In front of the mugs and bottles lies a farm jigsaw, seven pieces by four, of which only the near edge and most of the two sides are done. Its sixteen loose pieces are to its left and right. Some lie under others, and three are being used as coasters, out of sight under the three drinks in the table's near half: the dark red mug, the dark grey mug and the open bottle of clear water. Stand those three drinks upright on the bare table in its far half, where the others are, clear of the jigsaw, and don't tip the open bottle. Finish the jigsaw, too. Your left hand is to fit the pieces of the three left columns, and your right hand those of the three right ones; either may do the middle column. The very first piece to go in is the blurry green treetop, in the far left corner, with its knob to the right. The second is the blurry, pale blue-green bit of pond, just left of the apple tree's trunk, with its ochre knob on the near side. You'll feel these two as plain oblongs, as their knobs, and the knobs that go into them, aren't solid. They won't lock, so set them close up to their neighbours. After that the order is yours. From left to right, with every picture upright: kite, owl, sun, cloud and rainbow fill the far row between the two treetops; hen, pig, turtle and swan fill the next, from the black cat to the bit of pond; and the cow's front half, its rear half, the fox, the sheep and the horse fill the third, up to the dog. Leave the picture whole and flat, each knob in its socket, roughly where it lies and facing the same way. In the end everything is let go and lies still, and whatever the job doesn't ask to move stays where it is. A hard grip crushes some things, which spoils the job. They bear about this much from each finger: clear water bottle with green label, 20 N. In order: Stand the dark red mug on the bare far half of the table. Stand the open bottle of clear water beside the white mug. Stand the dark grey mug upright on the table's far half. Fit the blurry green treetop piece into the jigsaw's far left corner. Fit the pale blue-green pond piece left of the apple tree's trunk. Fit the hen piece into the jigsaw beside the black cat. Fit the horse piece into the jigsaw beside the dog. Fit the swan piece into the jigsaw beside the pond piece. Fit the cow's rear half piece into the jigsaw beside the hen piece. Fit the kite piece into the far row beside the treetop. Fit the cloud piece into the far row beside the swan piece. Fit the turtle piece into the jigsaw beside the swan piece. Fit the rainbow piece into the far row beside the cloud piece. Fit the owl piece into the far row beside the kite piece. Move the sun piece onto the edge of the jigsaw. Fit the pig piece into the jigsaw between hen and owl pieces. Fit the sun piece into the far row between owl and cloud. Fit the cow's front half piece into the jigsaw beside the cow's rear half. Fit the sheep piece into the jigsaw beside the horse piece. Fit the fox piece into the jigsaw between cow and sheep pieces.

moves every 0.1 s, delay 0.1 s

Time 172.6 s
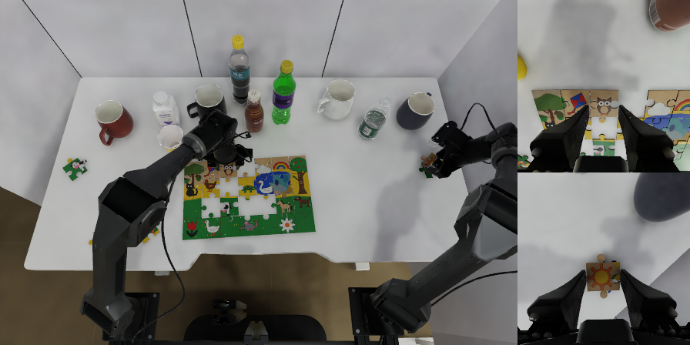C566 R622705346482596521569497572055 L477707342500600502600500505047

L500490501
L500490501
L500492501
L500495500
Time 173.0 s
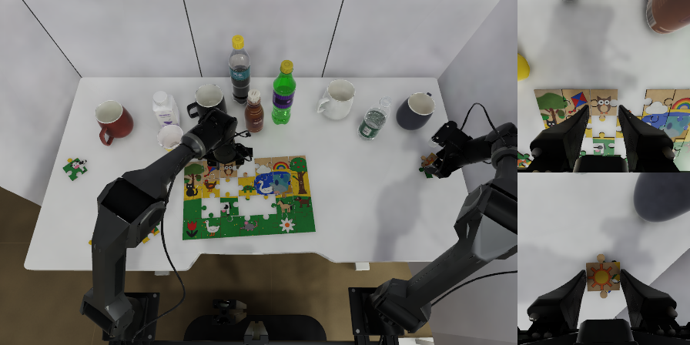C566 R622705346482596521569497572055 L477706343501600502600499505047

hold
hold
hold
hold
L499504500500500500480
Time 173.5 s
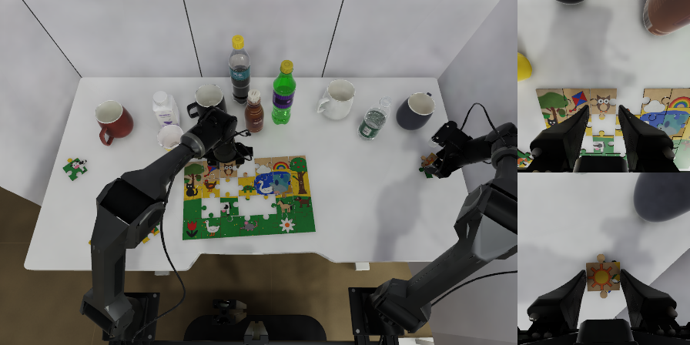C566 R622705346482596521569497572055 L477705343501600503600499505047

L499508500500500500480
L499508501500500500490
L499510501500500500482
L499512502500500500482
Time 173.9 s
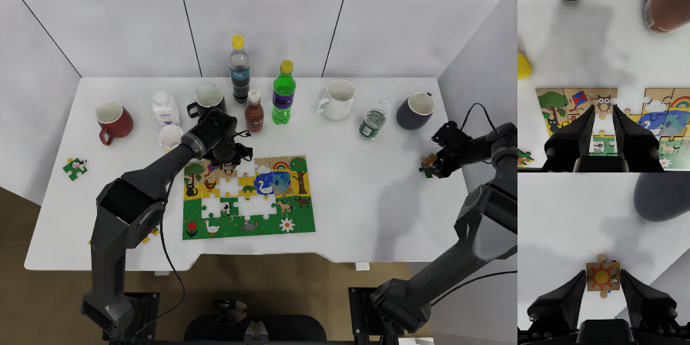C566 R622705346482596521569497572055 L477705342501600502600499505019

L499514502500500500491
L499516502
L498518501
L498517501
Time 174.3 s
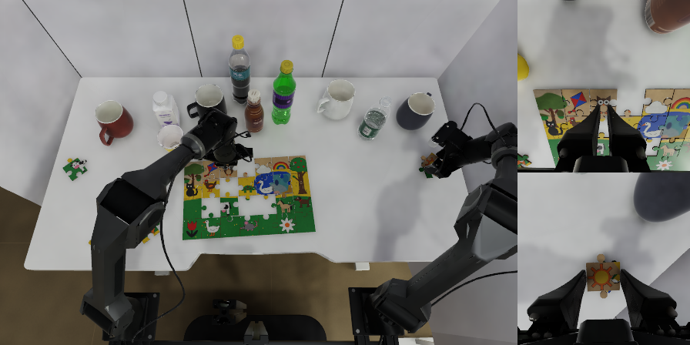C566 R622705346482596521569497572055 L477707342501600503600499505010

L498514501
L498511501
L498510501
L498510501
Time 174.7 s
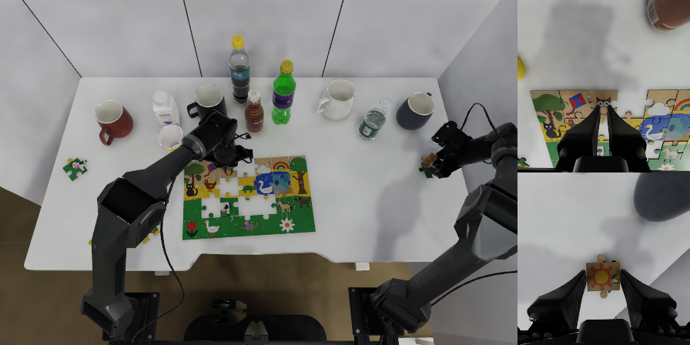C566 R622705346482596521569497572055 L477708342501600503600499505010

L498510501
L498509501
L498506501
L499502501
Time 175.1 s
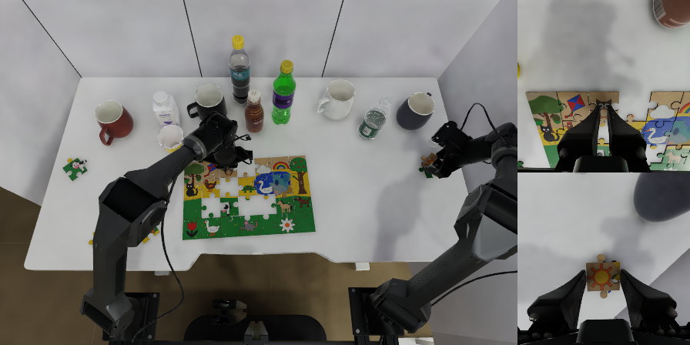C566 R622705346482596521569497572055 L477710342501600502600499505010

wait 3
L500500500
L500501500
L501501499
hold
L501501498
L501500498
L501500498
L501500498
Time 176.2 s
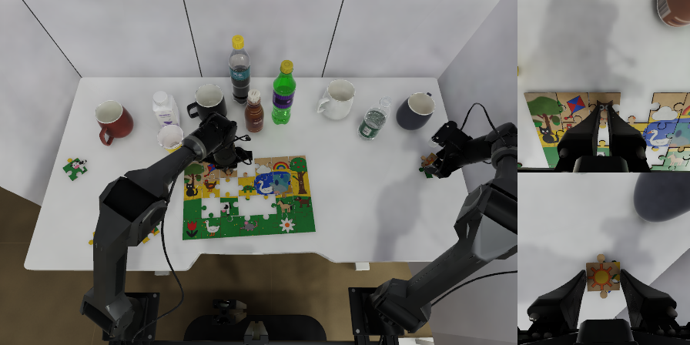C566 R622705346482596521569497572055 L477710342501600502600499505010

L501500498
L501500498
L501500498
L501500498
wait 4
L501494499
L501488499
L500483500500500500538
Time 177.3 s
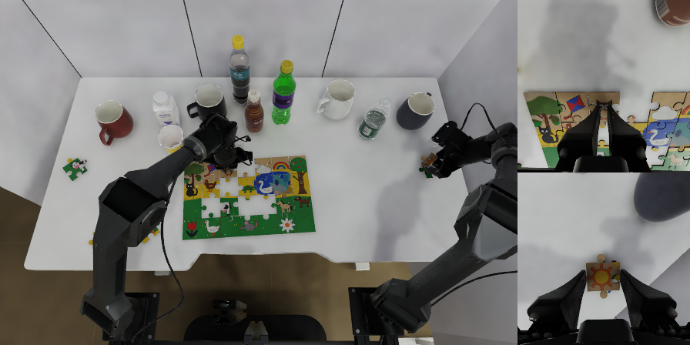C566 R622705346482596521569497572055 L477710342500600502600499505010

L500478502500499500538
L500480504501499499523
L500484505
L500489504
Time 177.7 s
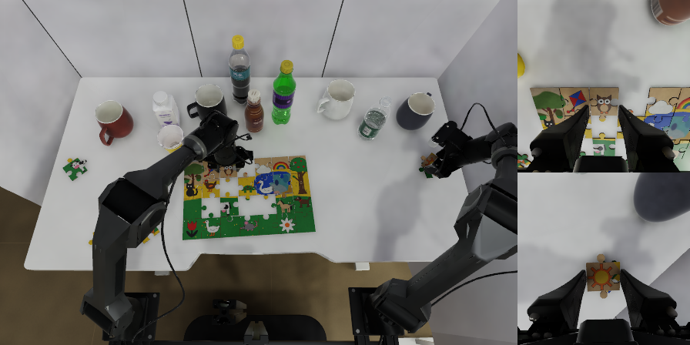C566 R622705346482596521569497572055 L477707341500600501600500505047

L500490504
L500490505
L500490505
L500492504
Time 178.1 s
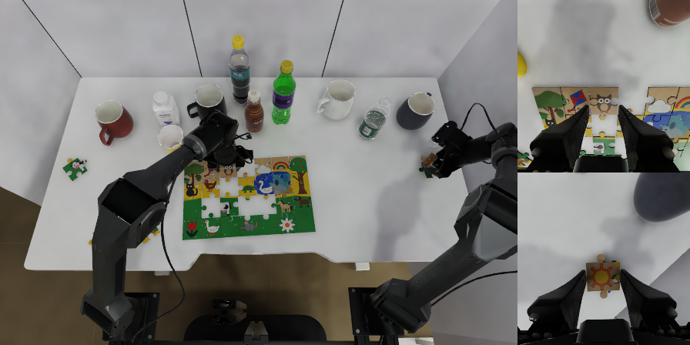C566 R622705346482596521569497572055 L477706342500600502600500505047

L499495503
L499498502
L499499501
L498500501
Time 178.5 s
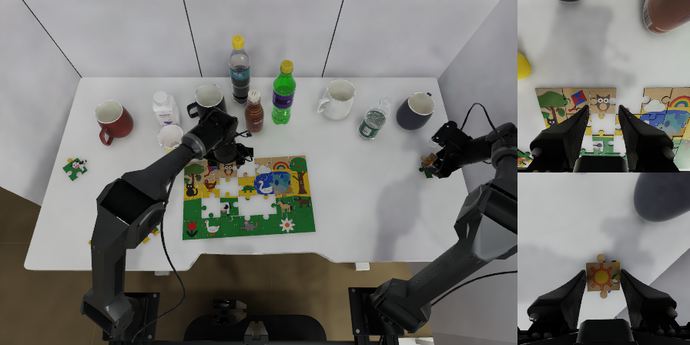C566 R622705346482596521569497572055 L477705342501600503600499505047

hold
hold
hold
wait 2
L500504500500500500480
